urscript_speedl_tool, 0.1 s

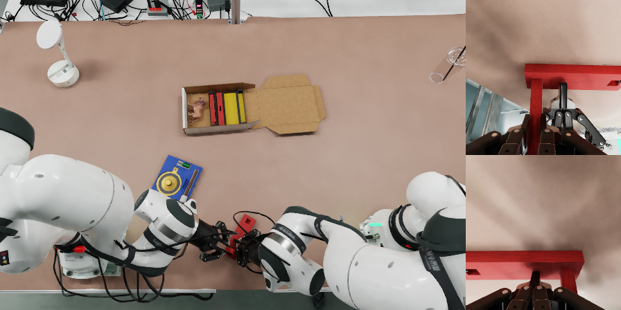R 1 1006 47, -55 78 30, -48 -1 -88, 0. L -25 952 18, 66 67 -34, 46 0 89, 16. Camera 1037, -1 94 34, 100 1 0

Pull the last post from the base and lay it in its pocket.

speedl(in_tool([0.000, 0.000, 0.000, 0.00, 0.00, 0.00]), a=5) # right
rq_move(255) # right
speedl(in_tool([0.002, -0.005, 0.001, 0.00, 0.00, 0.00]), a=5) # left
rq_move(255) # left
